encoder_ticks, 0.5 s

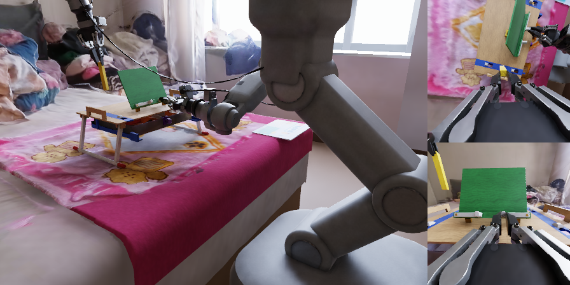R joints -27 79 -72 77 31 27 85, 513 62 188, 100 3 5, 3 -100 0, 12. L joints -33 -50 65 -57 -22 35 85, 605 261 336, -2 -23 -97, -94 -32 9, 13. Camera -461 948 466, 59 -73 -33, -78 -63 0
1745,2944,1233,2921,2395,2354,3018,12,1675,1480,2787,1399,1802,2445,3017,13

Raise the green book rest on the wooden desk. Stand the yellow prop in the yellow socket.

1658,3016,1299,2692,2176,2484,3037,0,1632,1403,2862,1431,1724,2411,3011,0
